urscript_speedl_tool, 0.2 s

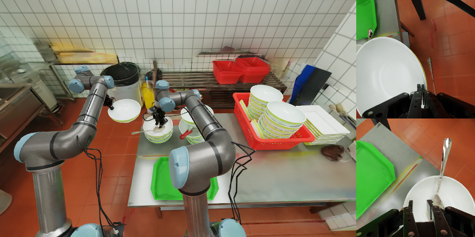R -129 738 670, -14 99 -8, -71 -5 71, 32. L -485 699 804, 29 96 -3, -95 29 12, 4. Camera 975, 0 71 71, 100 -1 0

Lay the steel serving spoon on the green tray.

speedl(in_tool([0.034, 0.116, 0.059, 0.04, 0.16, 0.23]), a=5) # right
rq_move(161) # right
speedl(in_tool([0.000, 0.000, 0.000, 0.00, 0.00, 0.00]), a=5) # left
rq_move(255) # left
